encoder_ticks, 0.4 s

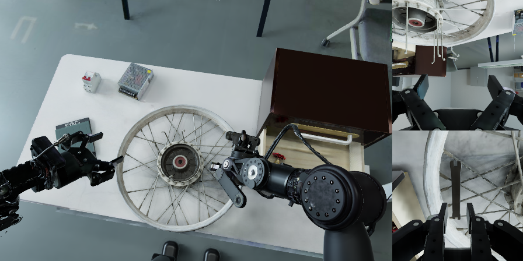R joints 99 6 -44 74 7 3 -35, 369 -77 107, 21 -1 -98, 5 100 0, 27. L joints -48 82 4 -118 103 14 -2, 344 257 245, 68 -51 -53, 59 81 -1, 87. Camera 155 -5 950, 36 7 -93, 18 -98 0
3177,2119,1545,2887,2133,2082,1655,27,1503,2983,2092,711,3225,2211,2024,87

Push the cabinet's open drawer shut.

3193,2111,1549,2898,2136,2083,1651,23,1503,2983,2092,711,3225,2211,2024,87
